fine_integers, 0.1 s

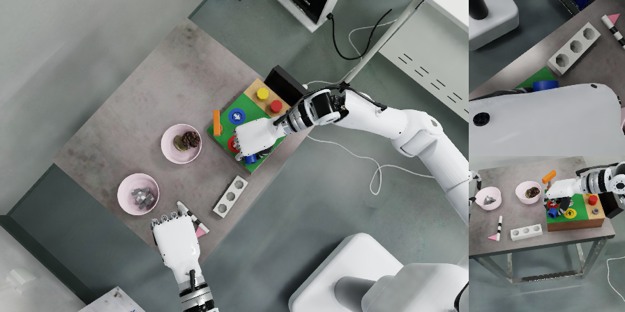R 514 17 88, -34 40 -85, 56 82 16, 32, tips -39 124 190, -45 173 208, -50 121 152, -70 125 143, -91 131 136. L 509 250 205, 41 -23 -88, 76 -45 47, 25, tips 22 98 202, 22 159 213, 33 118 159, 55 122 155, 77 127 151. Camera 441 145 1001, 12 -11 -99, -69 -73 0
51368,1675,8834,-7215,-25450,-4221,3156,-3922,12387,18986,-4463,17328,20758,-5002,12139,15202,-7022,12483,14305,-9115,13056,13597,50926,24990,20528,23443,13416,3450,2547,2157,9773,20158,2227,15945,21342,3304,11813,15922,5485,12186,15467,7660,12663,15085

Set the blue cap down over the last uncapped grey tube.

51384,1562,9129,-7258,-25450,-4163,0,-3923,12385,18987,-4463,17331,20758,-5002,12139,15201,-7021,12483,14302,-9114,13056,13597,50930,24991,20504,23435,13440,3458,2952,2161,9860,20148,2229,15865,21327,3304,11813,15921,5485,12186,15467,7660,12664,15085
